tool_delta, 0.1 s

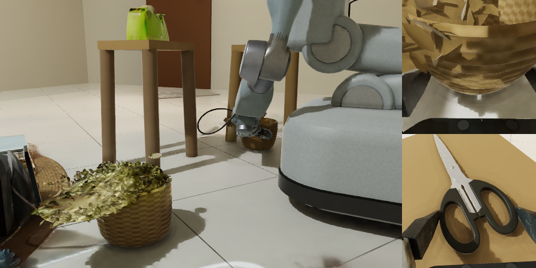R 377 -57 1614, -56 66 51, 68 0 74, 91. L 239 347 1399, 27 48 84, 95 -1 -31, 101. Camera 401, 0 23 97, 100 0 0

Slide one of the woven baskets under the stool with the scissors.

R500500500500500500459 L499499503500499500501
